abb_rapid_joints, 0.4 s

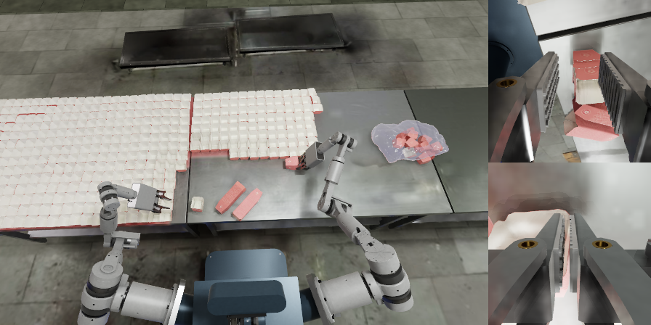R joints -50 96 137 -71 4 111 76, 566 -307 48, 2 31 -95, -100 9 1, 3. L joints 50 81 -96 -120 -62 130 -137, 358 343 170, 8 -36 -93, 98 -16 15, 29. Camera 27 0 1256, 43 -1 -90, -4 -100 -1
T_ROB_R: MoveAbsJ [-49.9,95.9,136.9,-71.4,4.1,111.0,76.5], vmax, fine, tool0;
T_ROB_R: g_MoveTo 3.4;
T_ROB_L: MoveAbsJ [50.3,81.2,-96.2,-119.8,-61.6,130.3,-137.4], vmax, fine, tool0;
T_ROB_L: g_MoveTo 28.8;

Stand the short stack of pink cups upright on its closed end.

T_ROB_R: MoveAbsJ [-50.7,98.7,125.4,-81.3,-3.5,111.4,75.5], vmax, fine, tool0;
T_ROB_R: g_MoveTo 1.4;
T_ROB_L: g_MoveTo 30.2;
